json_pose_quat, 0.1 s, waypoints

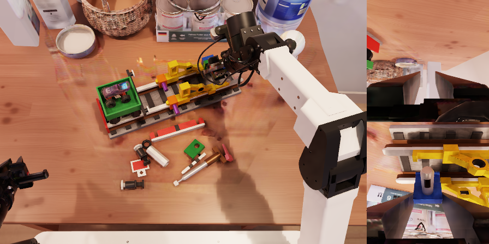R 504 -122 119, 46 18 -87, -39 92 -2, 36. L 206 349 150, 79 19 -59, -24 97 -1, 21. Camera 3 -4 784, 45 -2 -90, 2 -100 3
{"right": {"position": [0.504, -0.122, 0.119], "rotation": [0.254, -0.194, 0.947, 0.043], "gripper": 0.036}, "left": {"position": [0.206, 0.349, 0.150], "rotation": [0.452, -0.111, 0.884, 0.053], "gripper": 0.021}}

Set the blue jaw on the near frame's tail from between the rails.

{"right": {"position": [0.509, -0.121, 0.091], "rotation": [0.256, -0.215, 0.941, 0.047], "gripper": 0.023}, "left": {"rotation": [0.453, -0.116, 0.882, 0.057], "gripper": 0.020}}
